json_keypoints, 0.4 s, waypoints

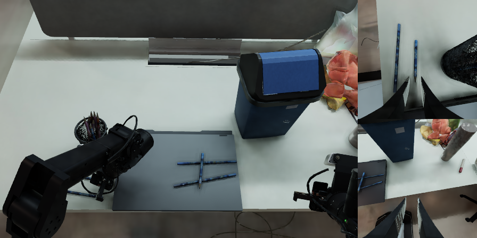R 280 -338 200, 66 -10 -74, -13 -99 1, 24. L 354 225 28, 6 56 -82, 99 -11 -1, 24. Camera -4 -2 856, 57 0 -82, 5 -100 3
{"right": {"points": [200.6, -326.3, 288.7, 283.1, -316.3, 199.5, 277.2, -359.6, 199.9]}, "left": {"points": [347.0, 157.1, 127.3, 375.8, 222.1, 28.3, 332.3, 227.1, 28.6]}}

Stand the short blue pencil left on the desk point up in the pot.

{"right": {"points": [200.4, -326.3, 288.5, 282.8, -316.1, 199.1, 276.7, -360.2, 199.6]}, "left": {"points": [347.4, 175.1, 107.0, 376.8, 240.5, 8.3, 332.8, 245.6, 8.5]}}
